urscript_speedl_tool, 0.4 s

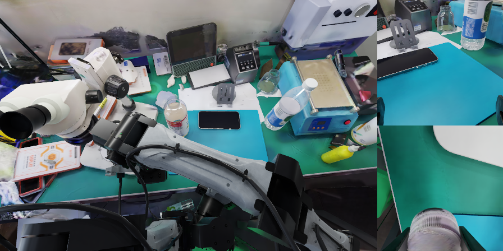R -92 527 107, 2 100 -1, -10 1 99, 40. L 101 521 103, 45 18 87, 89 1 -46, 98. Camera 596, -1 91 42, 100 1 0

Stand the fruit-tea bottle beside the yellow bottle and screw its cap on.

speedl(in_tool([-0.074, 0.013, -0.129, -0.08, 0.10, 0.00]), a=5) # right
rq_move(177) # right
speedl(in_tool([0.000, 0.000, 0.000, 0.00, 0.00, 0.00]), a=5) # left
rq_move(1) # left
